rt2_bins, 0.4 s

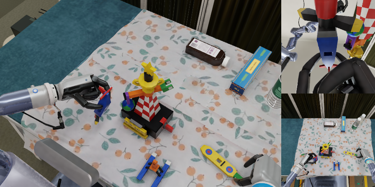R 395 -326 43, 6 68 -73, 99 -15 -5, 46, tips -37 61 130, -37 127 137, -33 84 80, -50 84 71, -68 90 65. L 320 79 145, 1 -98 19, 100 0 -7, 23, tips 46 68 129, 50 115 135, 39 83 79, 54 84 68, 70 91 59. Camera 9 -247 822, 48 32 -82, 55 -83 0

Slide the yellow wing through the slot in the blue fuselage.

0 128 128 127 127 131 128 117 128 128 128 128 128 128 128 128 128 128 128 128 128 128 128 129 127 130 127 128 128 255 128 128 128 128 128 128 128 128 128 128 128 128 128 128 128
